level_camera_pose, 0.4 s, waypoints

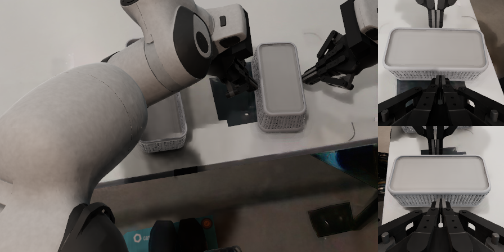R 240 799 535, -62 79 -1, -3 -1 100, 1. L 116 803 521, 58 81 2, 5 -1 -100, 1. Camera 863, 0 88 47, 100 0 0
R560700384438579499497499600001 L529701380558581502505499400001

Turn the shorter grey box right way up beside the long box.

R555685378417555491493506600000 L533685376583555499503494400000
